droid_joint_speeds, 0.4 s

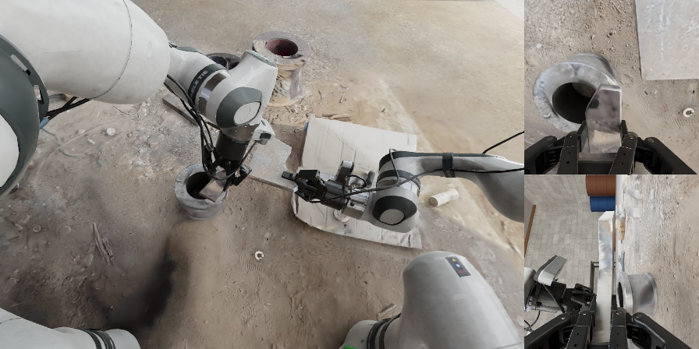R joints 97 -62 -119 -150 75 142 -87, 431 -117 137, 41 91 0, 0 0 -100, 20. L joints -19 14 -15 -122 12 114 -11, 406 74 151, -22 30 -93, -53 -84 -15, 47. Camera -5 -1 769, 58 -6 -81, -4 -100 5

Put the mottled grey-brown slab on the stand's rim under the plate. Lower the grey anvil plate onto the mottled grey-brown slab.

[-0.01, 0.00, 0.01, -0.01, 0.03, 0.01, -0.02, 1.00, -0.02, 0.16, 0.02, 0.00, 0.07, 0.14, -0.06, 0.92]
